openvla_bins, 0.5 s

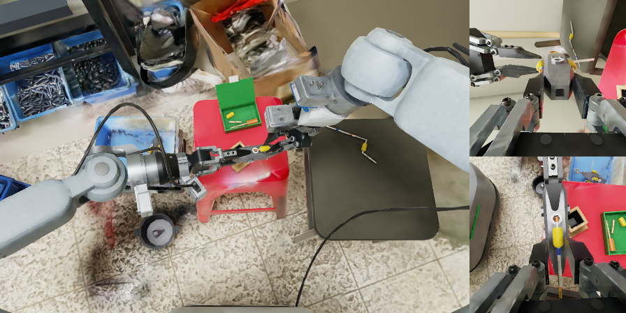R 72 -20 739, -45 37 81, -21 -93 31, 19. L 21 -3 755, 95 -15 26, -19 35 92, 29. Camera 1285, -1 -31 -95

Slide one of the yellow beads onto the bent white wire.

133 127 129 119 88 141 50 128 128 128 128 129 128 0
